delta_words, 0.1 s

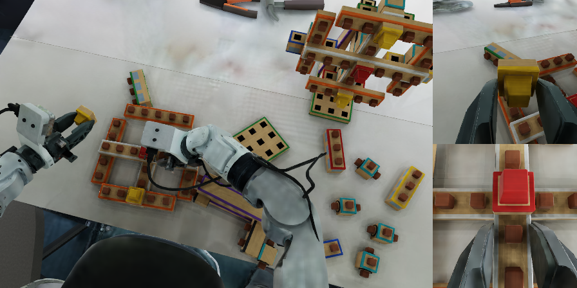R -118 650 239, -64 76 12, 18 0 98, 31. L -258 551 277, 50 33 80, 85 -1 -53, 30. Camera 687, 0 92 38, 100 0 0

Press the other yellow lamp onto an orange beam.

R right 2 down 3 near 2 tipnear 1 close 31 L right 0 close 30
